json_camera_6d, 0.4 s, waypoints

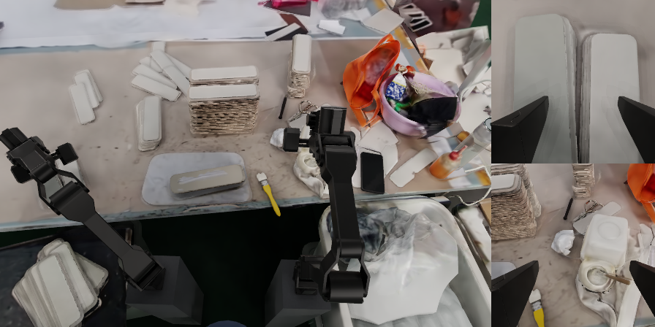R 194 -79 859, 0 -29 96, 100 5 2, 86. L -680 6 1045, -30 11 95, 83 -46 31, 65. Camera 947, 2 -54 -84
{"right": {"position": [0.194, -0.079, 0.859], "rotation": [0.056, -0.955, -0.293, 0.998, 0.053, 0.018], "gripper": 0.086}, "left": {"position": [-0.680, 0.006, 1.045], "rotation": [-0.467, -0.883, -0.049, 0.832, -0.457, 0.315], "gripper": 0.065}}

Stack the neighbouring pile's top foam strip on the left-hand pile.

{"right": {"position": [0.194, -0.079, 0.859], "rotation": [0.055, -0.954, -0.293, 0.998, 0.053, 0.018], "gripper": 0.086}, "left": {"position": [-0.641, -0.004, 1.062], "rotation": [-0.439, -0.899, -0.006, 0.857, -0.420, 0.298], "gripper": 0.066}}
